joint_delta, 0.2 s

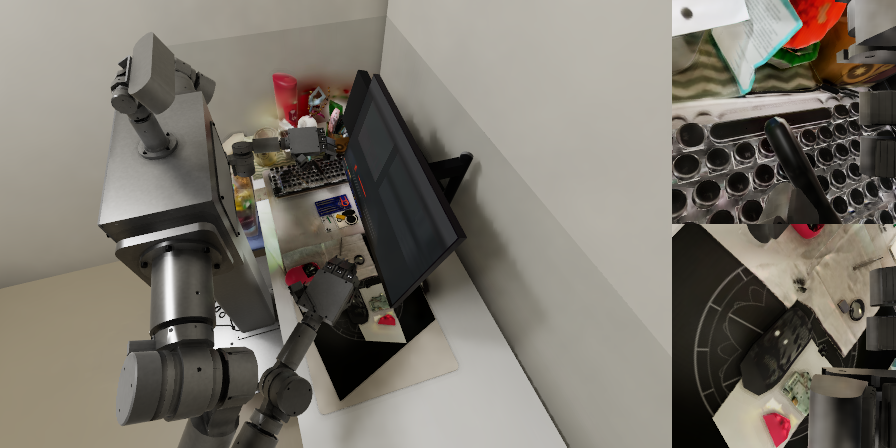R joints -130 58 -129 145 127 5 43, 267 -184 139, 7 28 -96, -96 -23 -14, 61, tips -61 -57 143, -75 -127 142, -51 -144 139, -6 -90 63. L joints -47 -91 -98 126 -111 -14 -48, 373 356 89, 7 15 -99, 95 30 12, 41, tips -57 84 127, -63 131 123, -40 155 127, -11 105 32. Camera 181 -537 973, 16 55 -82, 96 -28 0

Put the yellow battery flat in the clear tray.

R500500500500500500500501t500500500i500500500m500500500r500500501 L500525512505505518476514t500497502i498504502m498505501r500500500
